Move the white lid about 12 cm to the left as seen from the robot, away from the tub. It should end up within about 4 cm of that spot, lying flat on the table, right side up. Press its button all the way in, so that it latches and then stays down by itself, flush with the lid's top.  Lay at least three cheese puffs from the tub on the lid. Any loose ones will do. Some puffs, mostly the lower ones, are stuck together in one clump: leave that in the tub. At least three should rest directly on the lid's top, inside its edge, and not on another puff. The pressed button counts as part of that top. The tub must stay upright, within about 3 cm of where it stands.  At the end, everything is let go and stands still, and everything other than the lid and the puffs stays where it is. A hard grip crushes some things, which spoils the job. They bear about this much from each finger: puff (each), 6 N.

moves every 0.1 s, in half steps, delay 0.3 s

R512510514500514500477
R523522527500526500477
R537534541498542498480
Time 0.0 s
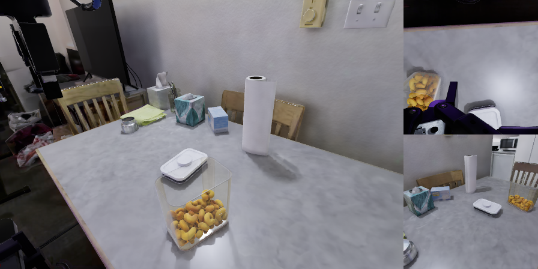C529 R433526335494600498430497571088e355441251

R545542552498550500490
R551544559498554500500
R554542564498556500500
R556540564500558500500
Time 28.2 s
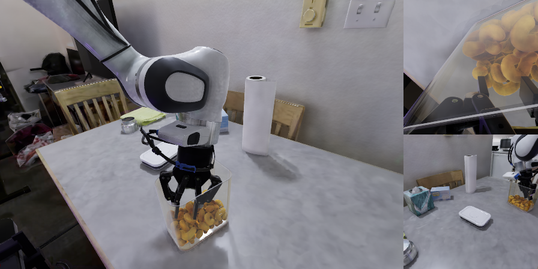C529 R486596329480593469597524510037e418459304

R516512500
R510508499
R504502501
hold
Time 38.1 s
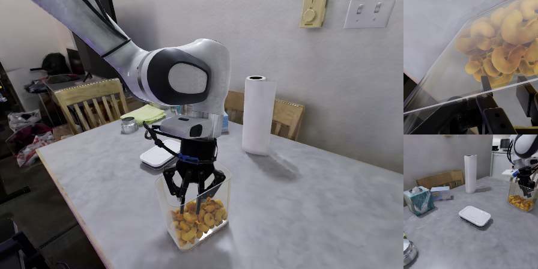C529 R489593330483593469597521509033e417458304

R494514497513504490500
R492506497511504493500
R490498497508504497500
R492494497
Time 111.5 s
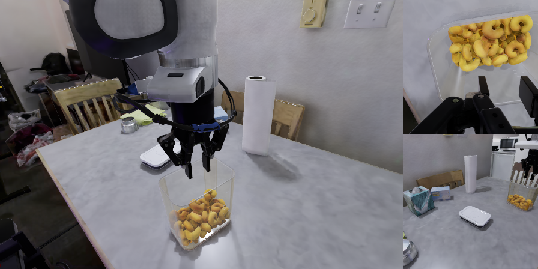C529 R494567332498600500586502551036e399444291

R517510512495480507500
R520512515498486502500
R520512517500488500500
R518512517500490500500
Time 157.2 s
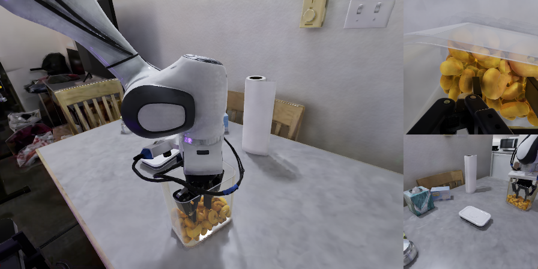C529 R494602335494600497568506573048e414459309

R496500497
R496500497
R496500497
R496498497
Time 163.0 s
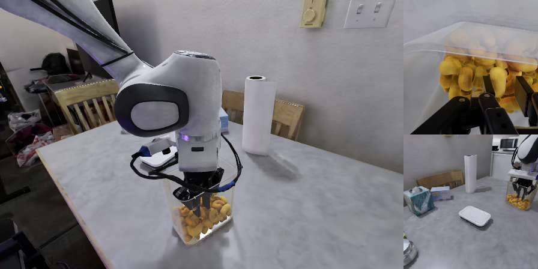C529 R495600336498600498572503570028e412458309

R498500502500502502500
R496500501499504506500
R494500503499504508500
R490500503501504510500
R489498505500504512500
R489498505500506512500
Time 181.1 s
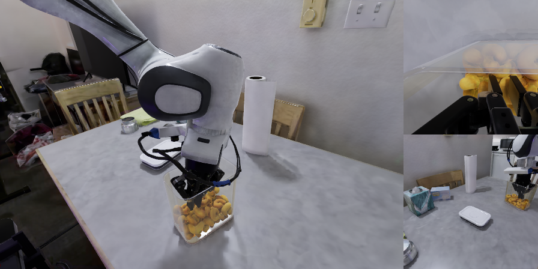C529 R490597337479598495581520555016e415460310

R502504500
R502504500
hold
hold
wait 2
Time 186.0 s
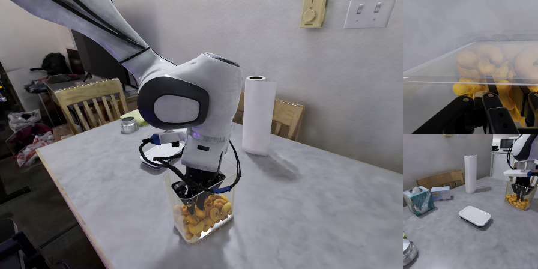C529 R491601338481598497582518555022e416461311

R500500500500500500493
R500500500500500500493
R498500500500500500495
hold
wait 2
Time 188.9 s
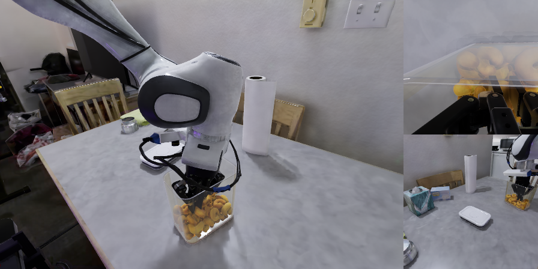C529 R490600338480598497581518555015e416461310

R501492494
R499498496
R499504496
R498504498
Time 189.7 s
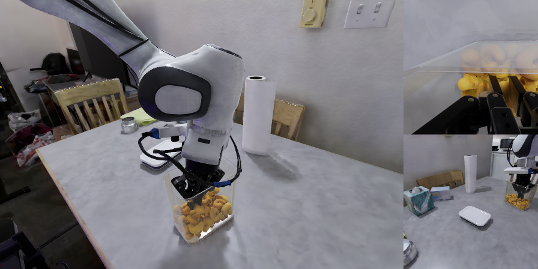C529 R490597338479598496581519555015e415460310

R500504498
R500504498
hold
hold
hold
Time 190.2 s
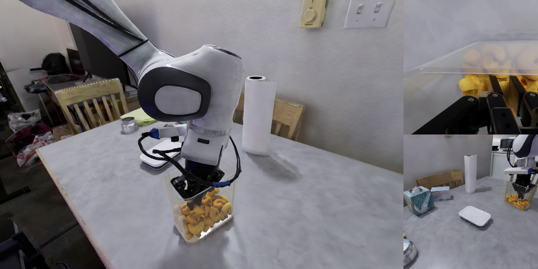C529 R490598337479598496581520555015e415460310

R504502501
R504502501
R504502501
R504502501
R504502503
R502484500
R500466500
R498436500
R494408501
R488376502
R484354502
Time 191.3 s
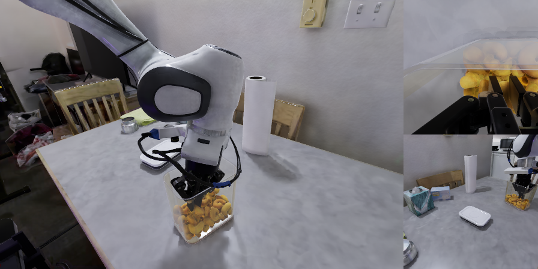C529 R491596337480598495581519555015e414459309

R481340504
R481336506
R468364526502502502500
R457396549502502500500
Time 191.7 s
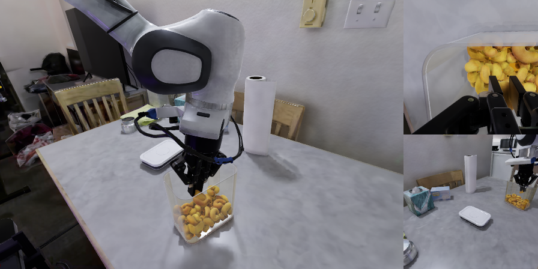C529 R492580337481598495581519555015e409453304

R450428558500500498500
R444462571501500496500
R439484577501500496500
R435496580501500494500
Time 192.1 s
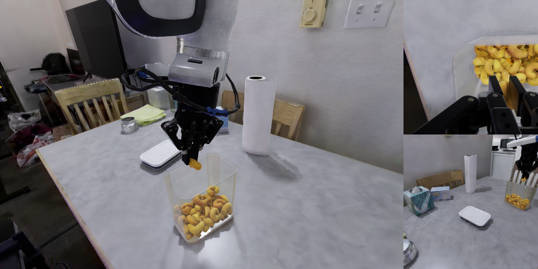C529 R489563342483598496582516555015e403447298

R450500558
R452504558503500492500
R454506560505500493500
R448510570505500493500
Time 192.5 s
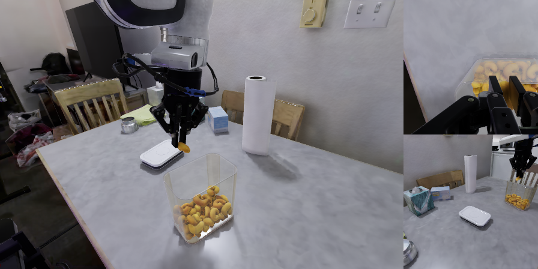C529 R481562354485599495582515555015e399446298

R456504555505500495500
R456512559503500494500
R458520561503500494500
R455530569503500494500
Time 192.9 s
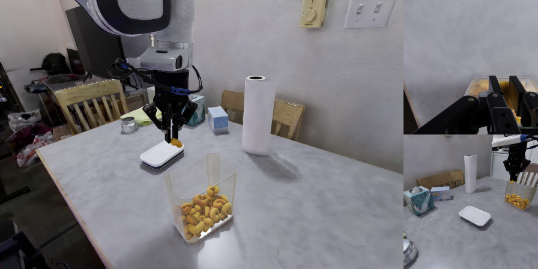C529 R475564363489599496583512555015e397446300

R465526554
R464536558503500496500
R466542560503502494500
R463548570503502494500
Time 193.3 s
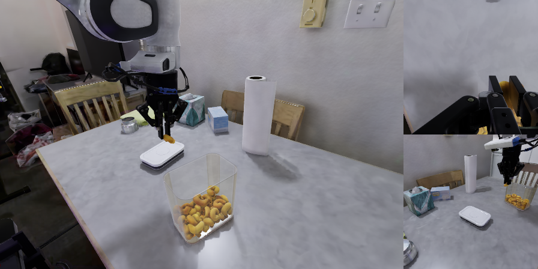C529 R469567372491600497583509556015e396447303

R468540556
R466542560
R465542566503502496500
R464546576
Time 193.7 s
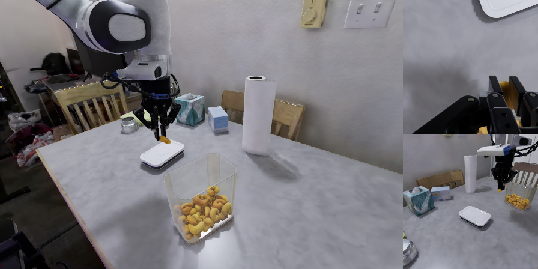C529 R464573380494600497583506556015e395449307

R471536567
R470540571504502499500
R472542575504502499500
R470542575
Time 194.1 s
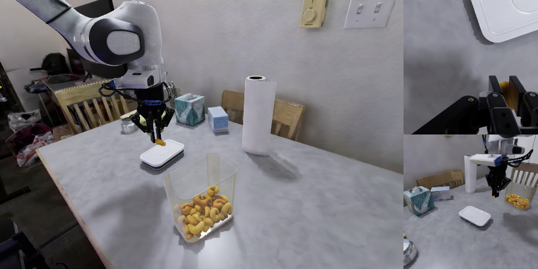C529 R459579387497600497583504556015e394451312

R467544578504502499500
R468544574
R475538565504504499500
R481536554504504501500
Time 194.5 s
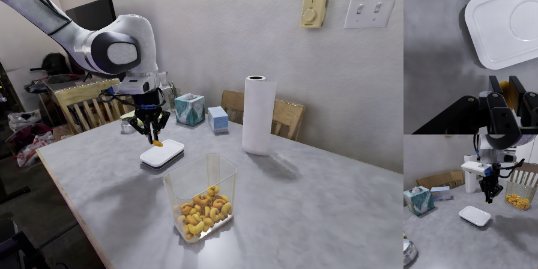C529 R454584395499600497582502557015e394455317

R486534545506504501500
R491528535506504503500
R492526529506504503500
R492524527503504504500
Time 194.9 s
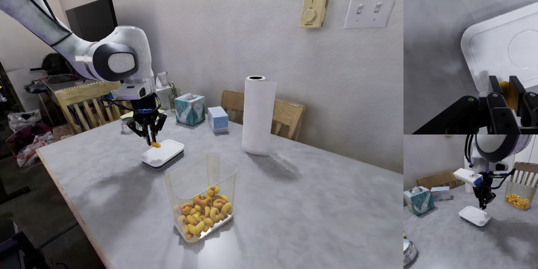C529 R451590401501600497582500557015e393458322

R490522527503504504500
R490520527505504505500
R491520525505504505500
R493522523505502505500
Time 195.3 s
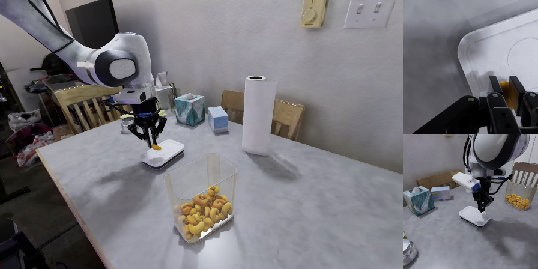C529 R451593402502600497582500557015e393460324

R493522521503502504500
R493516521505502505500
R493512521505502505500
R493506521505504505500
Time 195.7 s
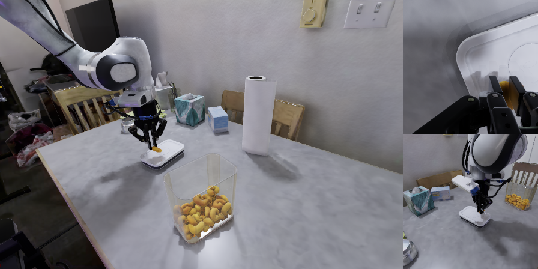C529 R451596403502600497583500557015e394462325

R493504519505504507500
R493502519505504507500
R493504519505502507500
R494504515
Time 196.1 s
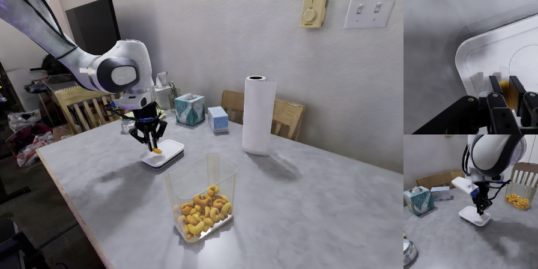C529 R451597403502600498583499556015e394463326

R497504510
hold
hold
hold
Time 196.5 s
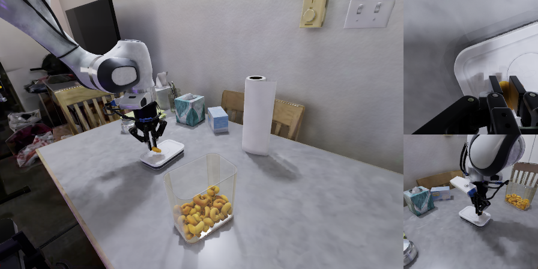C529 R450597405500600500584500555015e394463326

R499498496
R498498498
R496498497
R496498497
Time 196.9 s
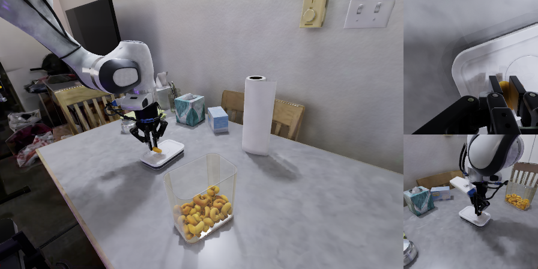C529 R450597406500600500583500555015e395464327

R498498498
R499498496
R499498496
R499498496
R499498496
R498498498
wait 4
R500496498500500498529
R500496498500500498529
R500496498500500498526
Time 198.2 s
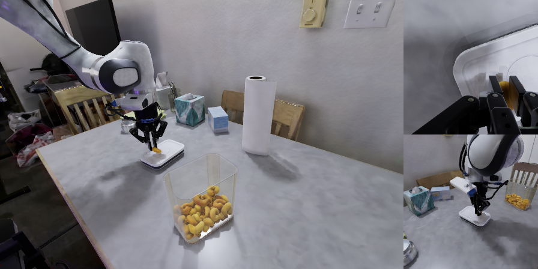C529 R450597405499600500583501556015e395464327

R500496498500500498517
R500498498498500498508
hold
hold
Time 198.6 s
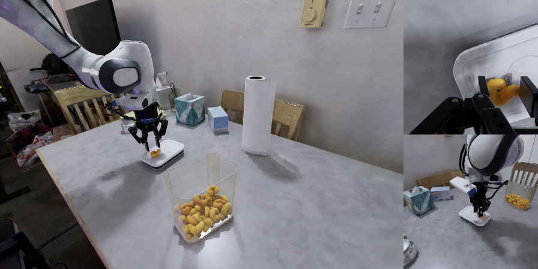C529 R450597405499600500583501556045e395464327

R501500496
R503500496
R503500494
R501502496
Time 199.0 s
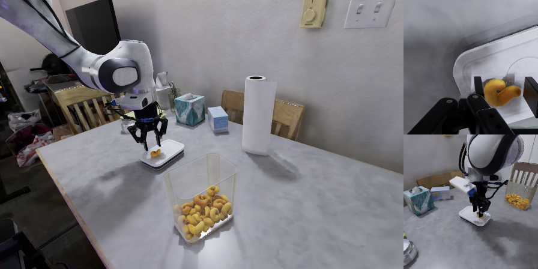C529 R450597406500600500583500556045e395463327

R501502496
R501480494
R503460494
R513430480
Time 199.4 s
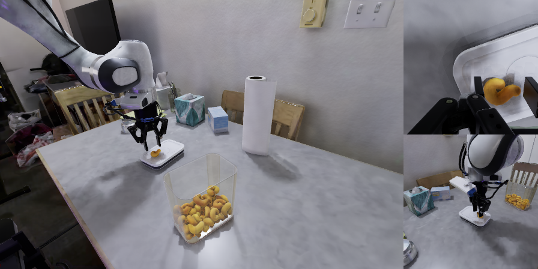C529 R450597405500600500583500556045e394463326

R523410465500500502500
R534414444
R540426429499498506500
R543442421499494506500
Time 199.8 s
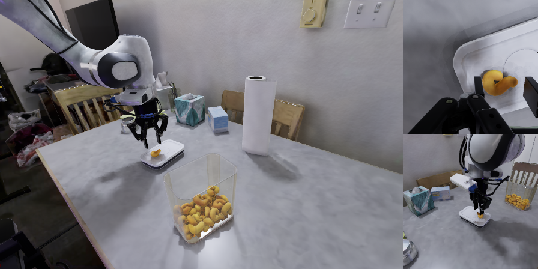C529 R452591404501600499583500556045e394460323

R530464439499494506500
R532470442501492504500
R532468442501492504500
R539464435499490504500
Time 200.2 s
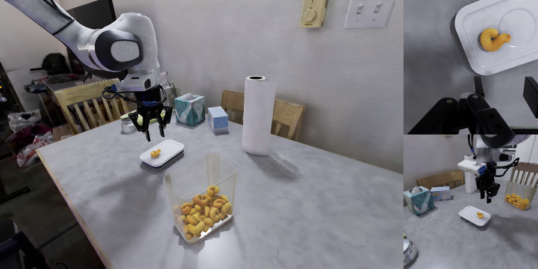C529 R458581394499600497584503555045e394455316

R531468450501492504500
R535464446501492504500
R536462444501490504500
R543458435499490504500
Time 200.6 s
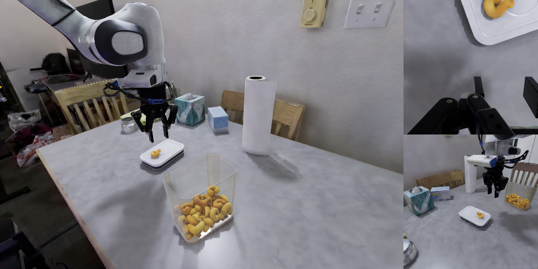C529 R464577385497600496583504556045e395452312

R533466450502490502500
R535466448502490502500
R538464444501490504500
R543462435501490504500
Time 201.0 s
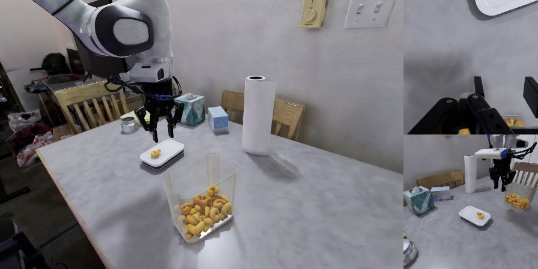C529 R470572376496600495582506557045e396449307

R535470450501492504500
R539474447502492502500
R542478443502492502500
R549480434502490502500
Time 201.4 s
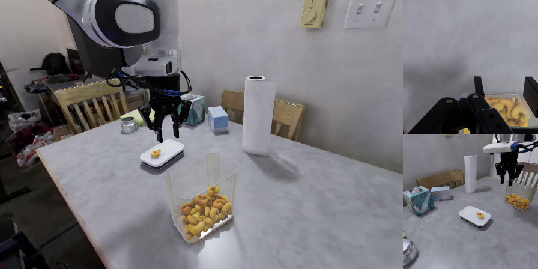C529 R475567367494600494581508558045e397447303

R539484449502492502500
R542492445502492500500
R544498443502492500500
R549502434502492500500
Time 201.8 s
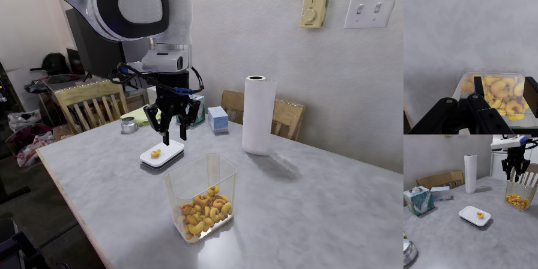C529 R481565358493600494580510559045e398446300

R541502449502494500500
R541506451502494500500
R538508461504494499500
R537510465504492499500
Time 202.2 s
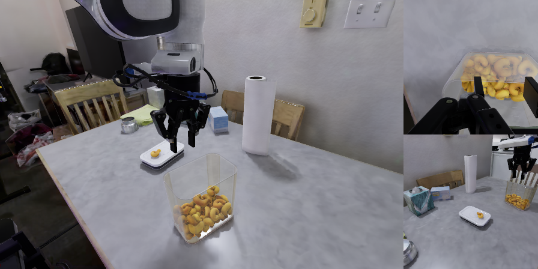C529 R487565348492599493580510559045e400446298

R536512469504494499500
R533510478504494499500
R532510484504494497500
R530512490504494497500
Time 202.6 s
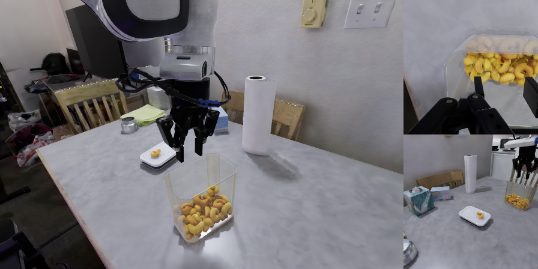C529 R491565341491599493580511559045e401446296

R529512494504494497500
R531514494504494497500
R531514494504494497500
R533514494504494497500
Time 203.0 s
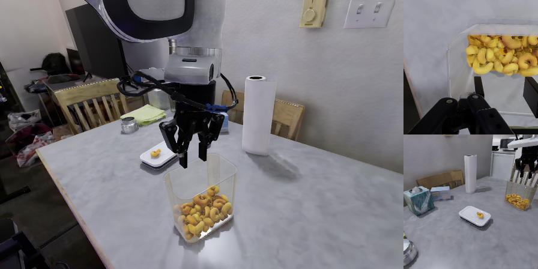C529 R492566337491599493580511559045e402446296

R533514496504494497500
R530512502504496497500
R527512508505496495500
R525510511505496495500
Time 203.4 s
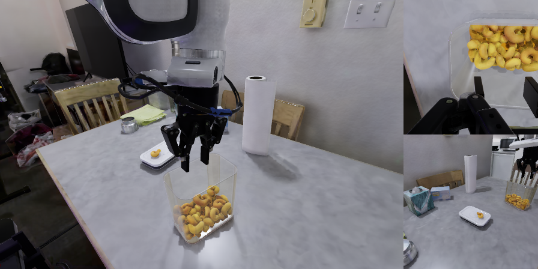C529 R494566335491599493579512560045e403446295

R524510513505494495500
R524510513505494495500
R524510513504494497500
R519510511504496497500
R515506510
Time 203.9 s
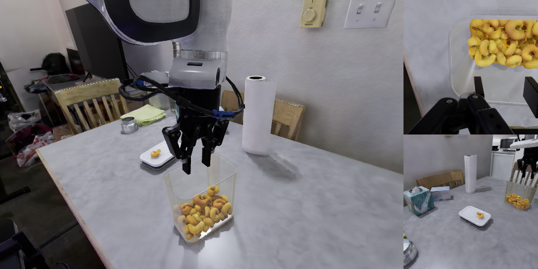C529 R495566334491599493579511560045e403446295

R511502510
R505498509
R503496506
R499496506
